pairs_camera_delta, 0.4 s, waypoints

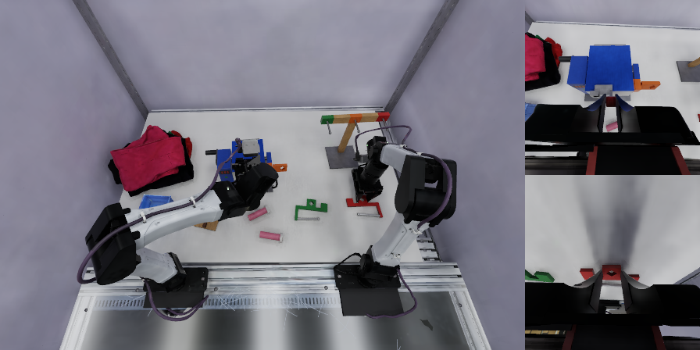R 380 87 925, 1 51 86, 100 -4 1, 34. L -42 -12 788, -5 -57 82, 100 -7 1, 18. Camera 860, -2 -51 -86

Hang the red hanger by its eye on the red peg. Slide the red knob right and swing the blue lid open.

R: position x=+0 y=-18 z=-25 rotation rx=+0.7 ry=-0.1 rz=+0.1 grip=-34 | L: position x=+5 y=+0 z=+1 rotation rx=+0.1 ry=+0.0 rz=+0.0 grip=-18
